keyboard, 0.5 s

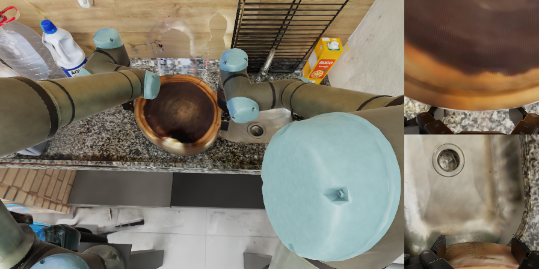R 84 722 440, 1 100 0, -16 0 -99, 88. L -284 721 530, -1 100 0, -14 0 -99, 87. Camera 745, -1 89 46, 100 1 0

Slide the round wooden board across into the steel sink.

R> d6 s18 e6 x1 L> d19 w22 e7
